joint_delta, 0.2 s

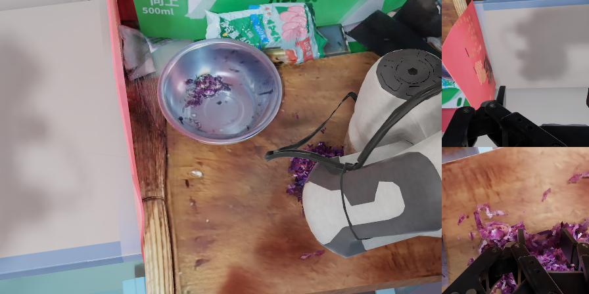R joints 2 10 2 -149 -6 160 20, 445 -211 53, 3 -1 -100, 20 98 -1, 43. L joints 1 -63 8 -160 2 125 5, 349 294 403, 46 -2 -89, 2 100 -2, 87. Camera 71 18 969, 47 -5 -88, -10 -99 0

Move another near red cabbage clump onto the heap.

R465511498546528449431499 L500500500500500500500501
